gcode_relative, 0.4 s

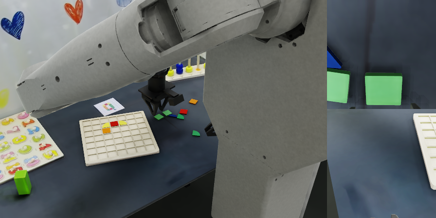R 190 -5 118, 38 86 -33, 91 -41 -1, 10. L 457 -31 29, 1 -1 -100, -7 100 -1, 34. Camera -370 612 779, 63 -51 -58, -63 -78 0

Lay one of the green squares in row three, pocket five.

T1 G91 G1 X0.0 Y0.0 Z0.0 A0.0 B0.0 C0.0 S10.4
T2 G91 G1 X-1.4 Y-0.4 Z-10.3 A0.0 B0.0 C0.0 S35.4
